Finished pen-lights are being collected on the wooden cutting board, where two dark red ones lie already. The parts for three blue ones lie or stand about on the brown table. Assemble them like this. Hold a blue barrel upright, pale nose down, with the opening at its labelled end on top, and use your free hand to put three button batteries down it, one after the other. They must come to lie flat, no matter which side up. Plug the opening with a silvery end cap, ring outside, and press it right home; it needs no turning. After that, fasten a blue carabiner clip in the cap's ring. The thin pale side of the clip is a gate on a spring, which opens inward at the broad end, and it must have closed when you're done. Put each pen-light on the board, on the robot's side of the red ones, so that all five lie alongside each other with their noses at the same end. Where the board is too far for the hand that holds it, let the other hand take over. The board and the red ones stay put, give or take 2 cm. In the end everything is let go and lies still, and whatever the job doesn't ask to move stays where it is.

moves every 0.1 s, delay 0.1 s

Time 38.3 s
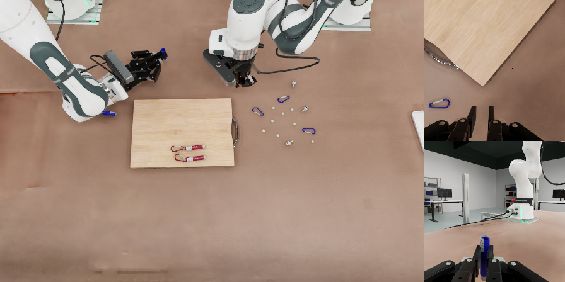C572 R460736407579499562562501421013e372628403 L520737378497600497439500579020e601601433

L553503499
L557505497500498502500
L550503499
L552504498
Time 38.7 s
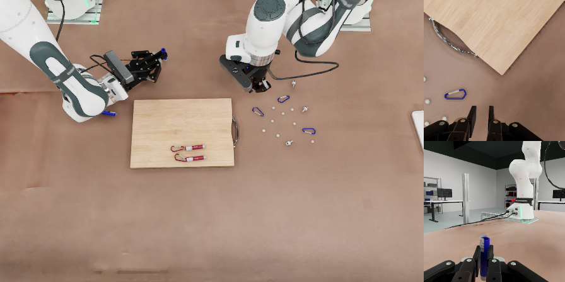C572 R460736407579499562562501421013e372628403 L531739375496600497439500579020e605599435

L553504498499498501500
L557505497
L548503500
L550503500499498502500
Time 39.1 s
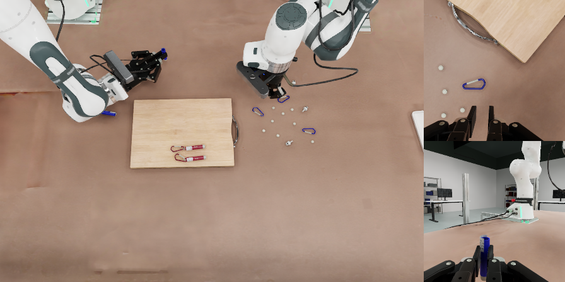C572 R460736407579499562562501421013e372628403 L542742371495600496439500579020e608598435

L551503500499498502500
L557504499498498502500
L550502501499497501500
L550504501499497501500
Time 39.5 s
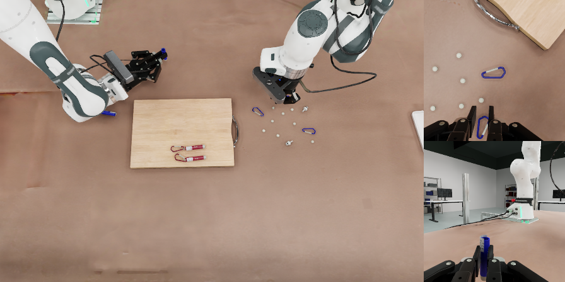C572 R460736407579499562562501421013e372628403 L553745367493600495440500580020e611598435

L548506501
L540504503
L535510505
L528514507
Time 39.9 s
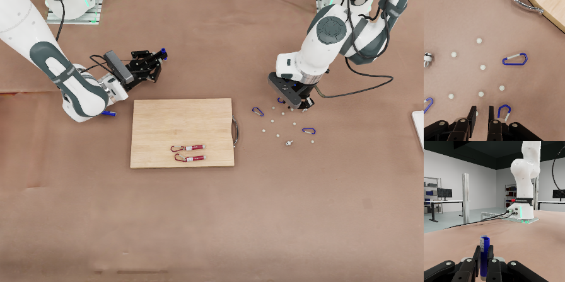C572 R460736407579499562562501421013e372628403 L562747365492600494439500579020e613597434

L521514508
L517518508
L513520508
L512518507
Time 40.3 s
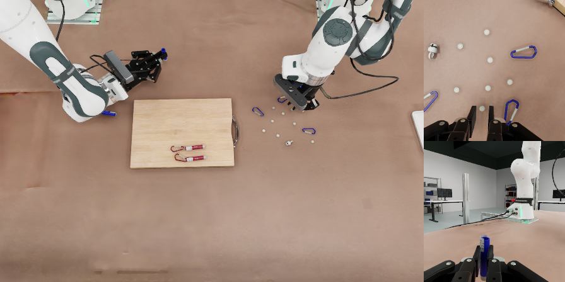C572 R460736407579499562562501421013e372628403 L567750365492599494438500579020e614598433

L510517508
L509515508
L508513507
L508512507
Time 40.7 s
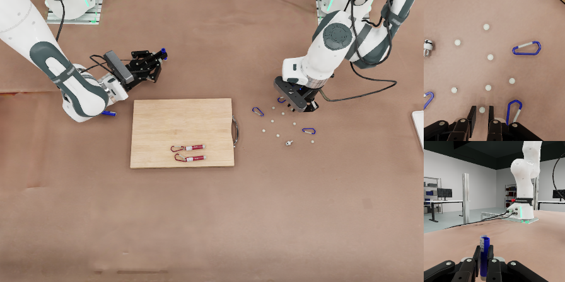C572 R460736407579499562562501421013e372628403 L567754365491599494439500580020e613599430

L508510506
L508510506500497500500
L508509506500497500500
L508508506500497500500
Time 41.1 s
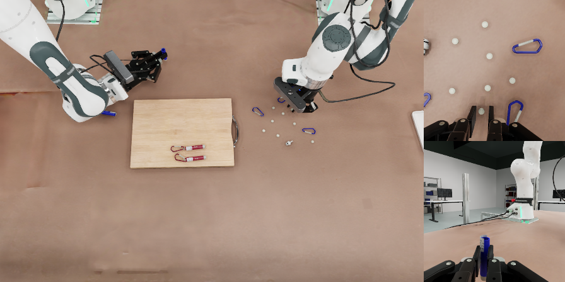C572 R460736407579499562562501421013e372628403 L567755365491599494440500580020e613600428

L508508506500497499500
L508508506500496499500
L508508507500496499500
L507508507501496500500
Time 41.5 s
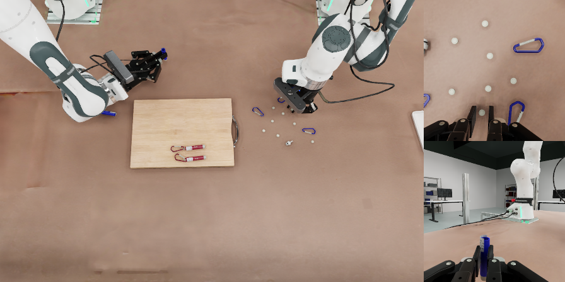C572 R460736407579499562562501421013e372628403 L568756365491599493440500580020e613601428

L507507507501496500500
L508506506501496500500
L508505506500496500500
L508505505500496500500
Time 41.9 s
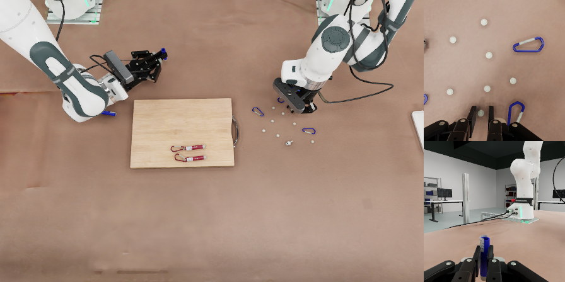C572 R460736407579499562562501421013e372628403 L567757365491599493440500580020e612601427

L508505506500496499500
L508504506501497499500
L505503506
L504502506
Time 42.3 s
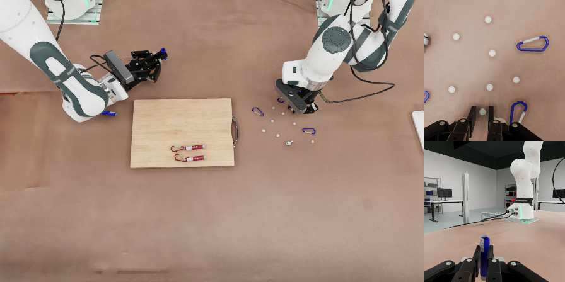C572 R460736407579499562562501421013e372628403 L568758365491599493438500579020e612601427

L504502506
L504489506
L504477506
L505477507
L507477508
L508486508
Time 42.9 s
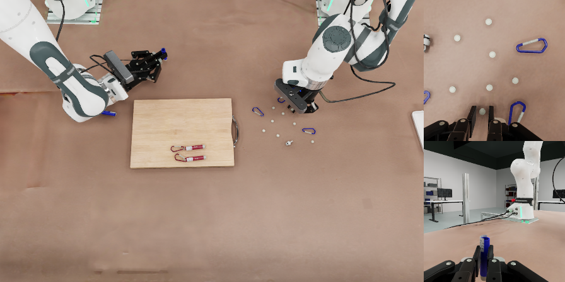C572 R460736408579499562562501421013e372628403 L568756365491599493438500578020e613601428

L508494509
L507498509
L506500508
L505501505
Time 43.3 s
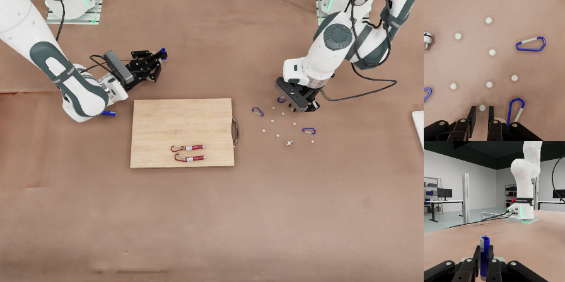C572 R460736408579499562562501421013e372628403 L569756366492599493437500578020e613600429

L504502504
L504502503
L503503502
L502504502
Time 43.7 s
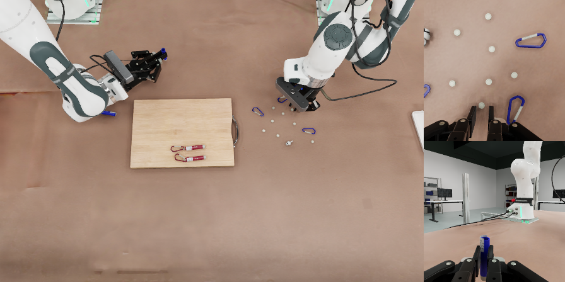C572 R460736408579499562562501421013e372628403 L569756367492599494437500578020e613600429

L502504502
L501505502
L501504502
L501504501
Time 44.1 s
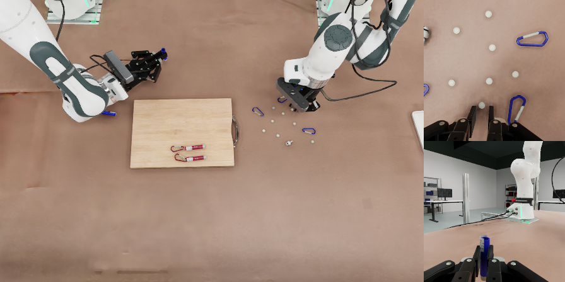C572 R460736408579499562562501421013e372628403 L570757367492599494437500578020e613601428

L501503501
hold
L500502501
L500502501
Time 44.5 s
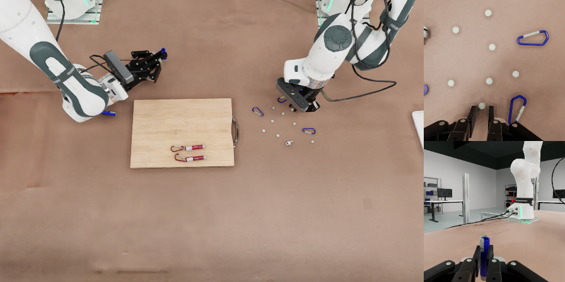C572 R460736408579499562562501421013e372628403 L570758367492599494438500578020e613601428

L500502501
L500502502
L500502502
L500502502
L500489502
L501477502
L499477499
L498477495
L499486496
L500494498
L501497501
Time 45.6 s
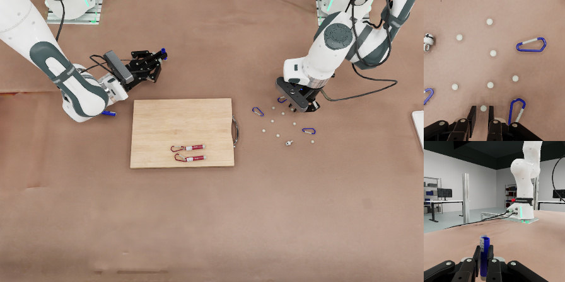C572 R460736407579499562562501421013e372628403 L569755365491599493438500578020e613600429

L501500501
L501503501
L501504501
L501505501
L501505500
L500504499
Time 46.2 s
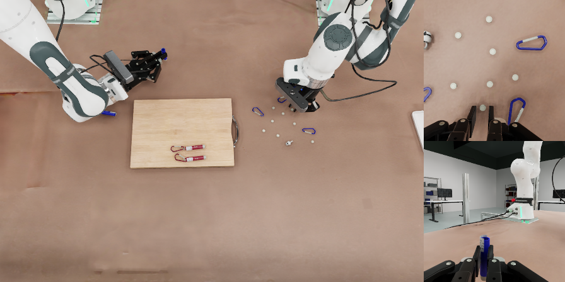C572 R460736407579499562562501421013e372628403 L569756366492599493438500578020e613600428

L499503498
L498503497
L498503497
L498504497
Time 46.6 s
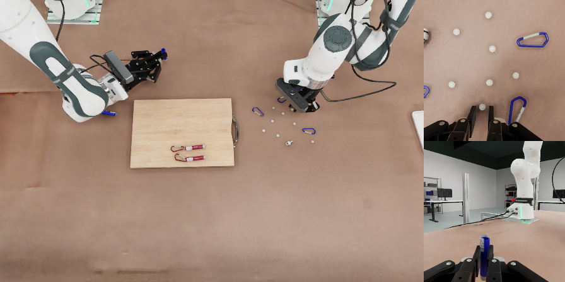C572 R460736407579499562562501421013e372628403 L570757366492599494438500578020e613601427

L498503497
L498502497
L498502497
L498502497
